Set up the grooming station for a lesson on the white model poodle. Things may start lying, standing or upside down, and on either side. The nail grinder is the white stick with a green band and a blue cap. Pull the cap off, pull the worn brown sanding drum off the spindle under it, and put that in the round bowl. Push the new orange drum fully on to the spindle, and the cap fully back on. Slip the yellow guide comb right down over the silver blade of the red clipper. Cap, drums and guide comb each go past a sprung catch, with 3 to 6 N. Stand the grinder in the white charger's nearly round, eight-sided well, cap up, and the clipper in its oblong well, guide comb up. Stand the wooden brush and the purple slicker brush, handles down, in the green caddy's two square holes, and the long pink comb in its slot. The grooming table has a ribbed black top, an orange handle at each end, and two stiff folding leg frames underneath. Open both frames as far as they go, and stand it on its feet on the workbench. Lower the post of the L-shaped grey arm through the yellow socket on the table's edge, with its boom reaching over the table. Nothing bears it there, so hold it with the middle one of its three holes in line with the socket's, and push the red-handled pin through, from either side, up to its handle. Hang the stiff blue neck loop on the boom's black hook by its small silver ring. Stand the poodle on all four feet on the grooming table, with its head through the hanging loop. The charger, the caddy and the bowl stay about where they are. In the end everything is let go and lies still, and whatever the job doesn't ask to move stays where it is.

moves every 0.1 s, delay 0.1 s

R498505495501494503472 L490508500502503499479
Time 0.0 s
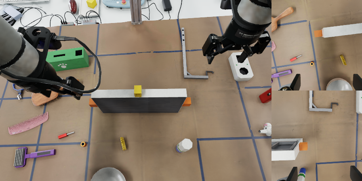C566 R560615320503600497600497498088 L444611294504600504599497487087

R496511490503487505472 L480516500503506498479
R492522480506474511472 L462531500507511495479
R489531471509463516490 L447543500509516494490
R485543459512448523487 L435554499511519492492
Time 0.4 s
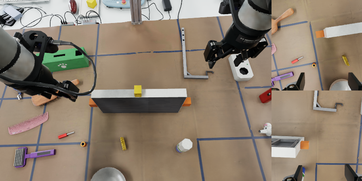C566 R559618318499600498600502508067 L439615294506600506598495482070

R482553449515436528500 L428560499513522491500
R479560441517427532500 L424564499514523491500
R477565436519421535500 L422566499514524491500
R475568434519418536500 L421566499514524491500
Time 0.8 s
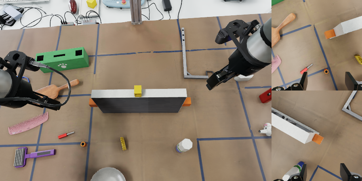C566 R556629307478597502583518552060 L423629294515598513593491465066

R479556445517432531500 L440550498511518493500
R478560440518427533500 L439550498511518493500
R477563436519423536500 L438551498512518493500
R476567432519419538500 L432556499513520492500
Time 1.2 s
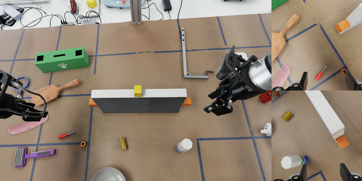C566 R551642295457590494540525588060 L406643294524595520585489448066

R477565433519421537500 L426562499513522491500
R478564434518423536500 L423565498514523491500
R481555442515433532500 L421566498514523490500
R484546450513443528500 L420567498514523490500
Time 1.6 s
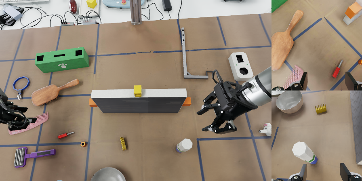C566 R547654283444580477484517597060 L389657294534591524574490433066

R488533464509459521500 L420567498514524490500
R493520477506474513500 L420568498514524490500
R496511488503486507500 L420566498514523491500
R498505494502493503500 L421566498514523491500
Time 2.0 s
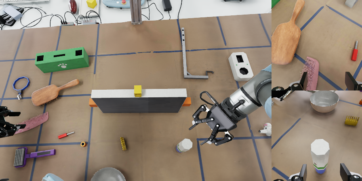C566 R544663273442571461447502584060 L370673294547585525558493419066

R499503497501497502500 L432557498512520492500
R500501498 L443548498510517493500
L461534498507511495500
L476521499505507497500
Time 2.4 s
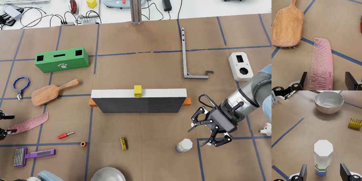C566 R544664272442571459443500582060 L353687293557579525543498410066

L487512499503504498500
L493506499
L497503500
L498501500
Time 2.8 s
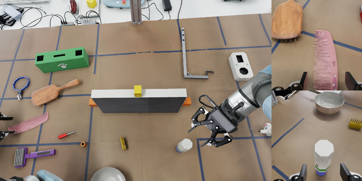C566 R544664272442570459443500582060 L349691293559577525538500408066

hold
hold
hold
hold
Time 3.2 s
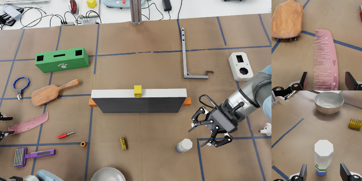C566 R544664272442570460443500582060 L349691293560576525538500408066

hold
R492509496 L506507501
R485517492 L512513503
R479524488 L517520505
R476528486 L522525506
R477528485 L520524506
R478526486 L518522505
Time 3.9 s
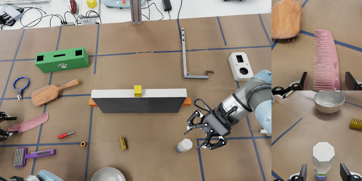C566 R539670269442571460443500582060 L352695294559576525538500408066

R484520489 L513516504
R490513492 L509510502
R494507495499501500460 L506506501
R497502497499501500460 L503503500
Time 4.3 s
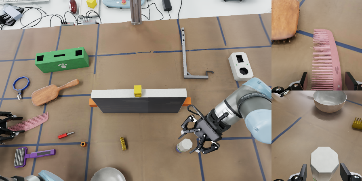C566 R536674267442571460443500582060 L355699295559576525538500408066

R498501498499500500460 L502502500
R499500499 L502501500
R499500499500500500460
R500500500500500500461
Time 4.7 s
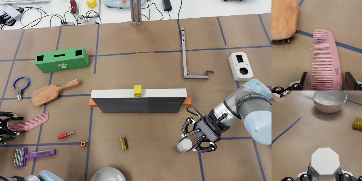C566 R535674267442570460443500582040 L355699295559576525538500408066

R500500500500500500461
R500500500500500500461
L499501500
L499502500
L499502500
L499503500
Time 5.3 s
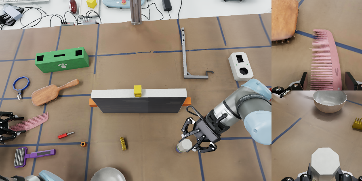C566 R535674266442570460443500582040 L356700295560576525538500408066

L499503500
L499503500
L500504500
L500504500
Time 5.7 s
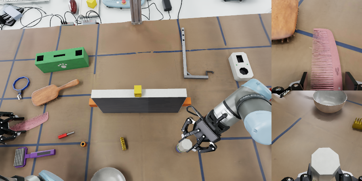C566 R535674266442570460443500582039 L356700295560576525538500408066

L500504500
L500504500
L500503500
L500503500
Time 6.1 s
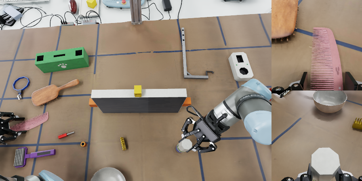C566 R535674266442570460443500582039 L356701295560576525538500408066

L500500500
hold
L500499500
L500498499
L500497499
L500496499
L499496499
L499497499
L498497500
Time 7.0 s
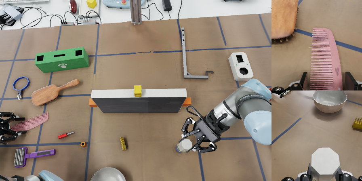C566 R535674266442570460443500582039 L356701295560576525538500408066

R500489500 L498497500
R500477500 L498496500
R499472500507500490490 L498496500500500501460
R498470500513501481490 L498496500500500500460
R497485498523501465490 L499497500500500500460
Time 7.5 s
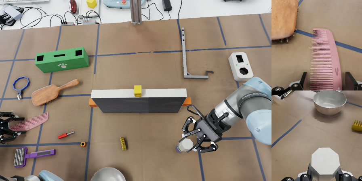C566 R535670266443572460443500582039 L356700295560576525538500408066

R496499498530502453490
R496518497538502442490 L499499500500500500460
R495531498543503435490 L499499500500500500460
R494541500547503433490 L499500500500500500460
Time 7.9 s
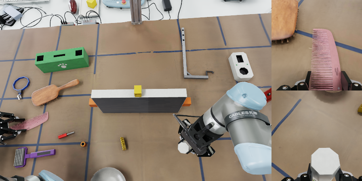C566 R534670265474594478443504582040 L356700295560576525538500408053

R492547501549503432490
R491548500546502439490
R489546499543501445490
R489539498535499456490
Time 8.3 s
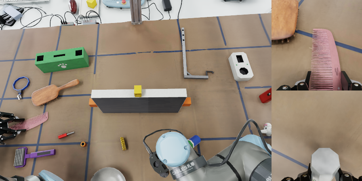C566 R534682264531594512448506585040 L355700295560576525538500408053

R489533499528499466490
R491522499519498477490
R494514500511499486490
R496508500506499493490
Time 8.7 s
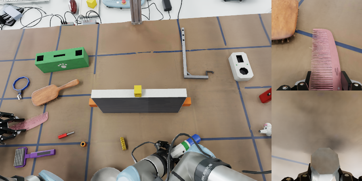C566 R532691264557575534448501586040 L355700295560576525538500408053

R498504500503500496490
R499502501
hold
hold
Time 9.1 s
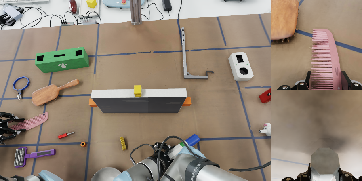C566 R531692264561571537448500585040 L355700295560576525538500408053

hold
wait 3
R500507500499499501490 L501487502501500501490
R501514500 L502474503
R501517500 L510460521504506507490
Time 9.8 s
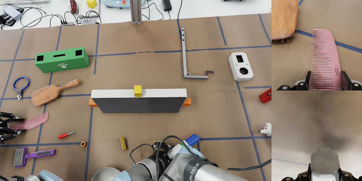C566 R531692264561570537448500585040 L356699295560576525538500408053

R501519499 L518448539507511512490
R501514499 L525442557512518520490
R501510499 L530438569515523526490
R501506499499500501521 L533437576519529532490
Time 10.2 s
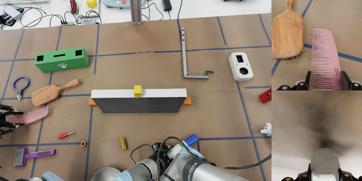C566 R531696264560571537447500585040 L359689302555580524530507405053

R501503499499500501521 L535437580521532536490
R493493494500500501521 L537437582524536540490
R485483490500500500521 L537437584526539542490
R482475488496500506509 L538437586527542545490
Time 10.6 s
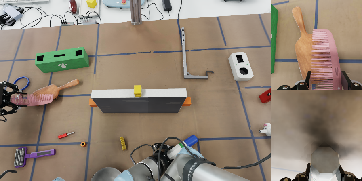C566 R531697264560571537447501585052 L367675321537589525500527404053

R481470489493500512495 L538438587529544548490
R492474495484500528494 L539439588530547550490
R503478502476500541494 L540440590532548552490
R514483508468500554500 L541444591532550554490
